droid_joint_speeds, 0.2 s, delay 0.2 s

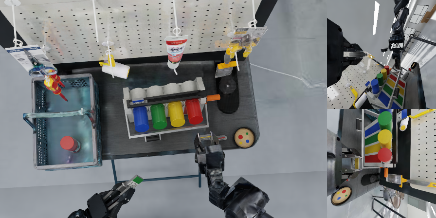R joints -21 -36 57 -95 -56 11 -42, 518 -137 129, 86 8 -50, 10 -99 1, 34. L joints 25 19 -4 -109 -135 -2 49, 358 107 274, 57 -78 26, 78 42 -47, 14. Camera 280 4 1603, 22 -1 -97, -4 -100 0

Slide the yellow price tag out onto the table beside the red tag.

[0.04, 0.40, 0.04, 0.66, 0.27, -0.27, 0.22, 0.70, 0.00, 0.00, 0.00, 0.00, 0.00, 0.00, 0.00, 1.00]
